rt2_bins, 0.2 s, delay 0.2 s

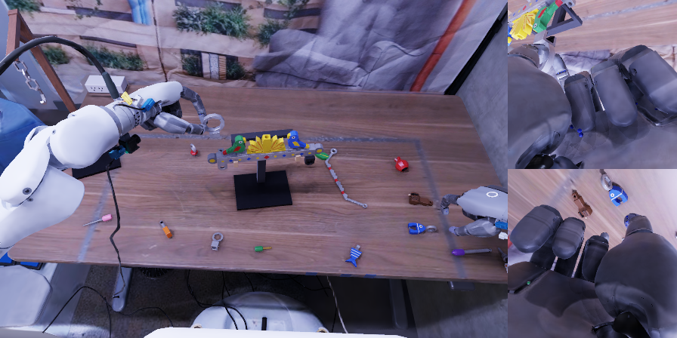R 422 -449 152, 9 3 -100, -99 -14 -10, 33, tips -51 -143 240, -47 -183 239, -19 -135 143, 4 -133 146, 21 -137 140. L 494 139 379, 6 -47 -88, 97 23 -6, 5, tips -74 159 212, -75 173 214, -35 141 113, -14 141 110, 7 145 107. Camera 30 10 881, 58 4 -81, 6 -100 0

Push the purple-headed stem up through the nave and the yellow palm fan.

0 123 111 111 128 133 130 161 128 128 128 128 128 128 128 128 128 128 128 128 128 128 128 128 128 128 128 128 128 255 128 128 128 128 128 128 128 128 128 128 128 128 128 128 128
